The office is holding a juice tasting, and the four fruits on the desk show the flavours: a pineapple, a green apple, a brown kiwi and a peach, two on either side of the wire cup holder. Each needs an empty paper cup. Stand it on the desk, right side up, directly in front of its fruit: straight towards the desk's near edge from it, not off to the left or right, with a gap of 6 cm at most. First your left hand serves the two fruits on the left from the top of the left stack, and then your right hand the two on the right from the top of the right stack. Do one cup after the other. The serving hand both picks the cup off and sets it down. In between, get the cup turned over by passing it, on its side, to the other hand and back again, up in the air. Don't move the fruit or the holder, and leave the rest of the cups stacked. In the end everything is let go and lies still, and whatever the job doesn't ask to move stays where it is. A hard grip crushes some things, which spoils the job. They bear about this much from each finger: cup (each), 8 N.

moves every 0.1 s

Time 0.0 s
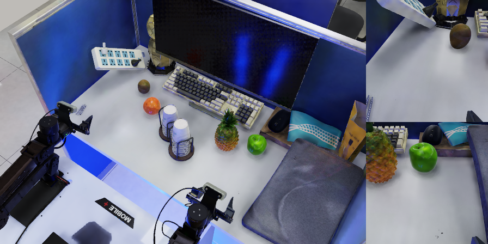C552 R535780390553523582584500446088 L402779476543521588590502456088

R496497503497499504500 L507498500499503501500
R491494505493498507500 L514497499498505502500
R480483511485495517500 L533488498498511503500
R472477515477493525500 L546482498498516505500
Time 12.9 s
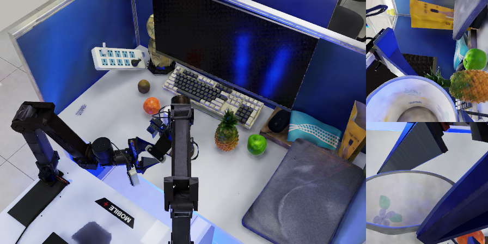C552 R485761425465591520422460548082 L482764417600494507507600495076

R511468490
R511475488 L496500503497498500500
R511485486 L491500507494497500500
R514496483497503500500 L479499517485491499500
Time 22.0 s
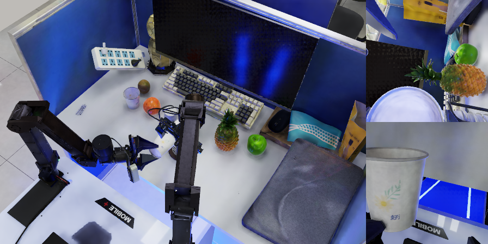C552 R491752419465592518579539453082 L481764420600497508504599488055

R485496516 L503497497510503495500
R491497510 L500498500504501498500
R497498504 L499498501
R499498501
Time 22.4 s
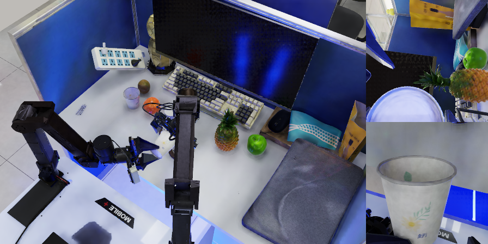C552 R488752423465592519579539452082 L482764419600494506506600494055

L499500502
L499500502
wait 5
R499503501
R498506502
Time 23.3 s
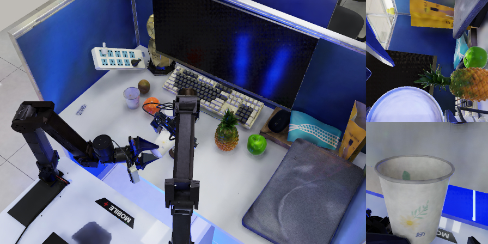C552 R488752423465592518578539452082 L482764419600494506507600494055

R495514505
R493520508
R491524509
R491524509
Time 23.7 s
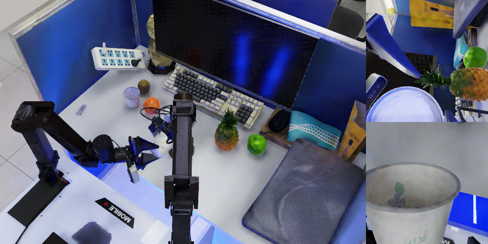C552 R486759424466592517579538451082 L482764419600494506507600494055

R493518508
R495512507
R497505505502501500477
R499502502502501500477
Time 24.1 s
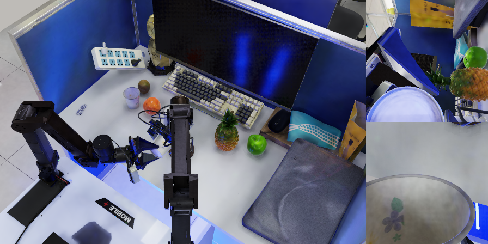C552 R483765426466592518578539451067 L482764419600494506506600494055

R500500501501500500487
hold
L500500500500500500516
L499500500500500500516
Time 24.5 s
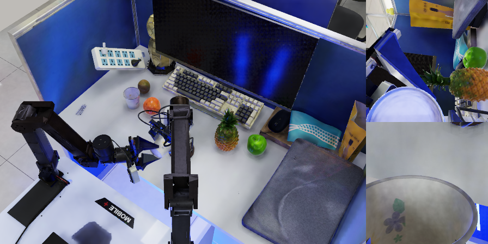C552 R483765426466592518578539451062 L482764419600494506506600494065

L492501499500500500510
L485502499
R500499500504491498500 L473502499500499499518
R500500500507482496500 L464501498500499499518
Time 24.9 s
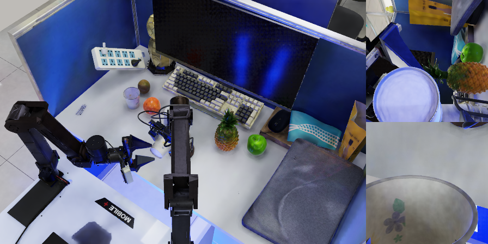C552 R483765426466592518581539457062 L474765420600494507506600494082

R500500500514466492500 L466500498500500499510
R500499500518454489500 L472501498
R500499501522444487500 L484504499
R500499501524438486500 L493503499
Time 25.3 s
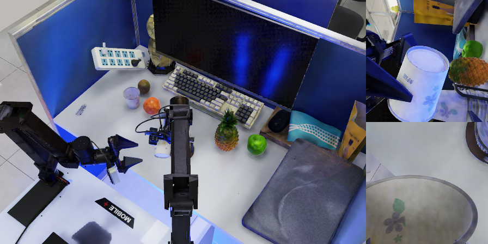C552 R484765426466592519594531516062 L465764419600493507508600494087

R499500501525435485500 L498502500
R499500500525435485500 L499502500
R499500500525435485500 L500502500
R500500500525435485500 L500502500
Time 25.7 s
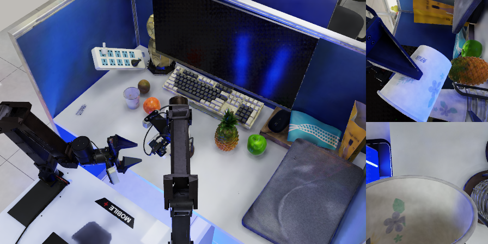C552 R483765426466592519562507578062 L464764419600493507507600494087

R500500501525435485500
R499500501525435485500
R499500500525435485500
R499500500525435485500
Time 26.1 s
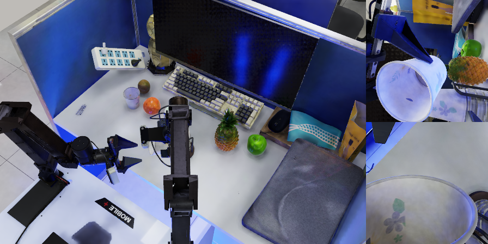C552 R483765426466592520486474596062 L464765419600493507507600494087

R500500500522441487500
R500500500520447488500
R499500499514462491500
R499500499510474494500
